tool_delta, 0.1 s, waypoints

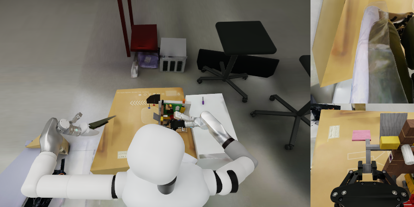R 54 1125 585, -91 40 6, 7 0 100, 17. L -406 1137 527, 47 86 21, 83 -51 23, 70. Camera 1250, -1 83 56, 100 1 0

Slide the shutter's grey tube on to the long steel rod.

R500508499501500501483 L500500500500500500500
